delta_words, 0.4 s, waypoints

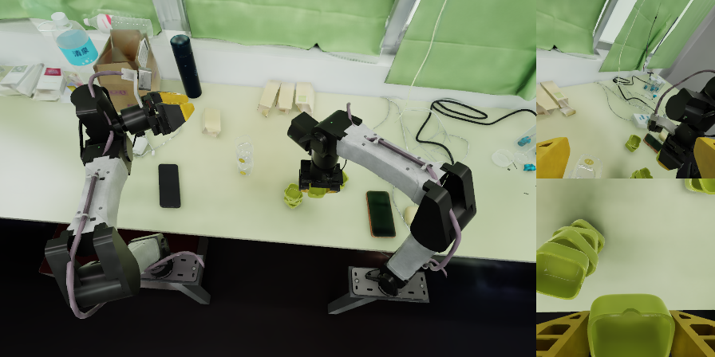R 146 719 360, 3 100 -4, 100 -3 -6, 46. L -176 518 471, 90 0 43, 37 -52 -77, 79. Camera 852, 2 88 48, 100 -2 0

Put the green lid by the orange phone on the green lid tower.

R left 48 up 17 away 16 tipaway 1 ccw 11 tipleft 1 close 11 L right 0 tipaway 0 close 1
